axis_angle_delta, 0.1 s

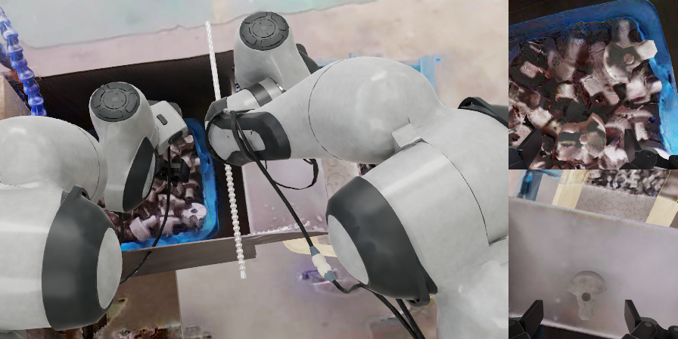R 525 -70 740, 2 -1 -100, -98 -18 -1, 89. L 459 152 699, 0 0 -100, -25 -97 0, 90. Camera 58 13 1855, 32 -5 -95, -14 -99 0

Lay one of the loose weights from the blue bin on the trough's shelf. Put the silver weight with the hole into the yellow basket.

right position: -0.3 0.2 0.0; rotation: 0.64 0.77 -0.03 1.3
left position: 0.0 0.0 0.0; rotation: -0.32 0.78 -0.54 0.1
